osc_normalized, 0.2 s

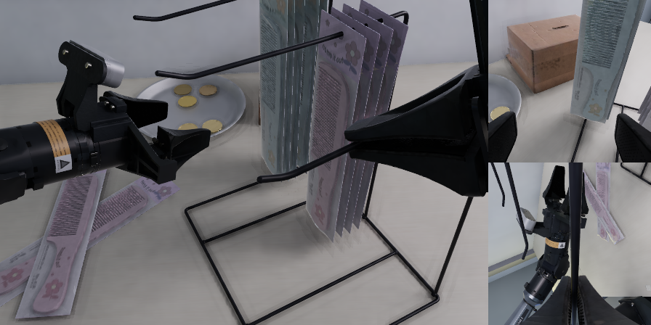R 197 -105 283, 43 78 -46, -43 -27 -86, 4. L 382 55 149, 64 -70 -32, -73 -69 5, 73. Camera 5 -34 450, 72 3 -69, 0 -100 -4

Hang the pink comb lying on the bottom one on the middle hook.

[0.000, 0.000, 0.000, 0.000, 0.000, 0.000, 1.00, -0.030, 0.118, -0.031, 0.074, 0.075, 0.101, -0.48]
